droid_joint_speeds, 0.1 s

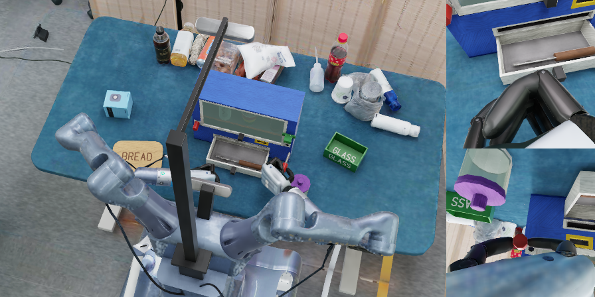R joints 11 -77 18 -105 -121 37 -96, 329 -176 115, 80 -21 -57, 15 98 -16, 16, tips -1 96 113, -14 113 143, -20 78 90, -37 80 83, -54 81 72. L joints -39 -88 6 -93 113 52 93, 280 62 69, 74 -10 -66, -20 -98 -8, 23, tips -1 96 119, 19 116 149, 19 79 82, 36 83 73, 54 83 67. Camera -562 -215 1787, 47 13 -87, 26 -96 0

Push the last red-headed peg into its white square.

[0.01, 0.06, 0.84, -0.49, 0.86, -1.50, -1.03, 1.00, 0.000, 0.000, 0.000, 0.000, 0.000, 0.000, 0.000, 0.000, 0.000, 0.000, 0.000, 0.000, 0.000, 0.000, 0.000, 0.00, 0.00, 0.00, 0.00, 0.00, 0.00, 0.00, 0.72, 0.000, 0.000, 0.000, 0.000, 0.000, 0.000, 0.000, 0.000, 0.000, 0.000, 0.000, 0.000, 0.000, 0.000, 0.000]
